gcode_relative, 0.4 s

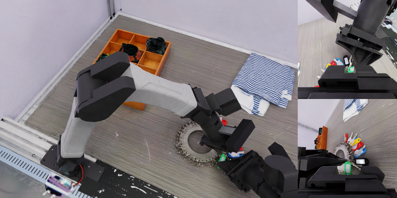R 174 -123 37, 60 53 -59, -6 -71 -70, 18. L 223 -105 33, -14 -68 -72, -95 31 -10, 1. Camera -126 -3 719, 53 22 -82, 40 -92 1

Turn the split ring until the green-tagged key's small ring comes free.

T1 G91 G1 X6.0 Y5.8 Z0.0 A0.5 B-0.6 C-0.2 S0.0
T2 G91 G1 X4.5 Y5.2 Z-0.2 A-0.2 B0.3 C-0.7 S0.0
